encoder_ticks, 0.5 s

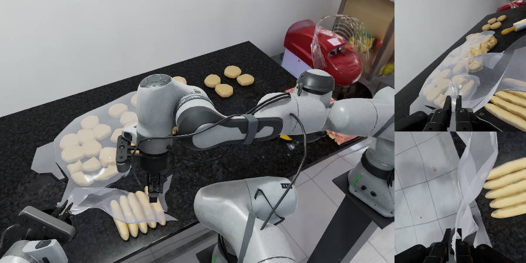R joints 76 75 -70 -5 81 84 4, 177 485 276, -16 19 -97, 91 -35 -22, 10. L joints -21 -79 92 -125 13 110 116, 264 702 273, 75 -55 -37, -66 -62 -42, 9. Camera -327 629 1057, 61 -34 -72, -49 -87 0
2913,2898,1256,1993,2968,3006,2097,10,1810,1145,3090,631,2193,3303,3368,9

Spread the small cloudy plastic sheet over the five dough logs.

2903,2904,1272,1987,2985,3017,2089,0,1798,1162,3087,637,2204,3310,3356,0
